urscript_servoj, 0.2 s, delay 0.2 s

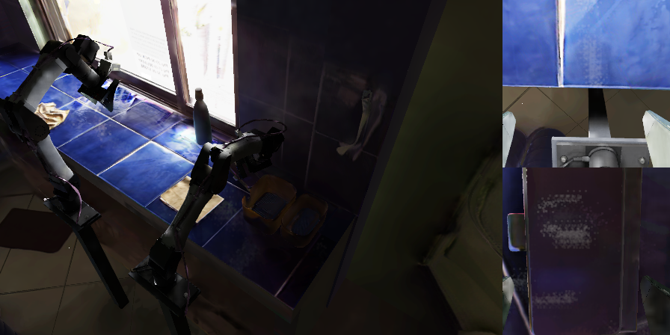R joints -2 141 125 -60 -38 -67, 522 -188 52, 20 60 -77, 94 -33 -1, 87. L joints 12 85 110 -88 5 9, 270 299 313, 46 1 -89, 3 -100 0, 87. Camera -285 -787 1006, 59 43 -68, 59 -80 0
servoj([-0.0265, 2.4691, 2.1827, -1.0439, -0.6572, -1.1765]) # right
rq_move(1) # right
servoj([0.2091, 1.4799, 1.9168, -1.5300, 0.0815, 0.1595]) # left
rq_move(0) # left

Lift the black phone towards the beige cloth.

servoj([-0.0281, 2.4780, 2.1442, -1.0160, -0.6578, -1.1821]) # right
rq_move(0) # right
